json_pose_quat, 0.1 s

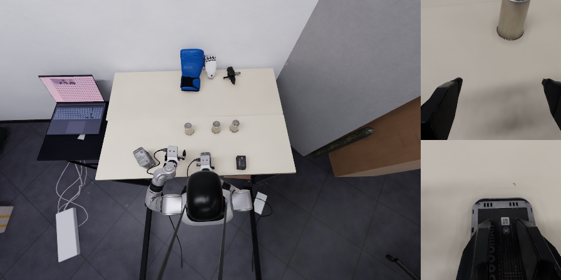R 254 3 25, 83 -1 -56, -2 -100 0, 23. L 287 158 104, 81 -11 -58, -14 -99 0, 73. Camera 0 -15 1006, 35 -2 -94, -6 -100 0
{"right": {"position": [0.254, 0.003, 0.025], "rotation": [0.002, 0.883, -0.008, 0.470], "gripper": 0.023}, "left": {"position": [0.287, 0.158, 0.104], "rotation": [0.032, 0.887, -0.062, 0.457], "gripper": 0.073}}

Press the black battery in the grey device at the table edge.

{"right": {"position": [0.252, 0.003, 0.029], "rotation": [0.004, 0.888, -0.002, 0.460], "gripper": 0.022}}
